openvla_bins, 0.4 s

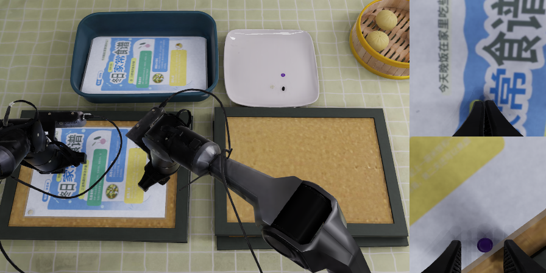R -87 74 870, -10 34 93, 63 -70 33, 28. L -316 67 874, -2 31 95, 100 -1 2, 0. Camera 866, 0 -41 -91

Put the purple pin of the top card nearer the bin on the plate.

128 128 128 129 127 127 0 128 128 128 128 128 128 0
